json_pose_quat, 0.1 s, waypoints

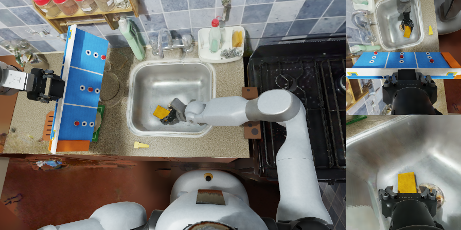R 456 237 273, 21 63 -75, 85 -50 -18, 84. L 405 490 774, 26 2 -97, -95 18 -25, 56. Camera 148 7 1363, 26 16 -95, 3 -99 -16
{"right": {"position": [0.456, 0.237, 0.273], "rotation": [0.243, -0.827, -0.439, -0.254], "gripper": 0.084}, "left": {"position": [0.405, 0.490, 0.774], "rotation": [0.107, -0.635, 0.761, -0.077], "gripper": 0.056}}

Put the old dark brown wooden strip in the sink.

{"right": {"position": [0.453, 0.229, 0.348], "rotation": [0.244, -0.826, -0.441, -0.254], "gripper": 0.085}, "left": {"rotation": [0.102, -0.635, 0.761, -0.081], "gripper": 0.015}}
